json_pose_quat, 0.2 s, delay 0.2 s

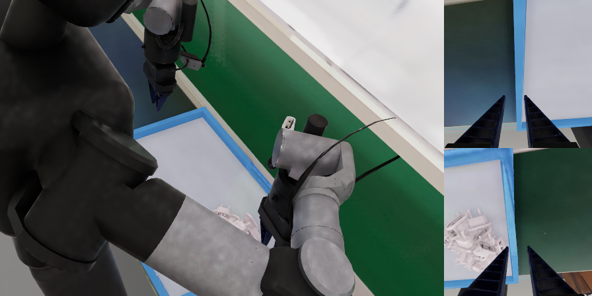R 288 -207 85, -14 3 -99, -9 -100 -2, 31. L 280 298 96, -13 2 -99, -9 -100 -1, 31. Camera -44 -566 955, 34 56 -75, 85 -52 0
{"right": {"position": [0.288, -0.207, 0.085], "rotation": [0.012, -0.996, 0.047, 0.070], "gripper": 0.031}, "left": {"position": [0.280, 0.298, 0.096], "rotation": [0.007, -0.997, 0.047, 0.067], "gripper": 0.031}}

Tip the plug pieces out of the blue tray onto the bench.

{"right": {"position": [0.291, -0.201, 0.073], "rotation": [0.011, -0.996, 0.047, 0.070], "gripper": 0.030}, "left": {"position": [0.273, 0.298, 0.082], "rotation": [0.008, -0.996, 0.045, 0.070], "gripper": 0.030}}
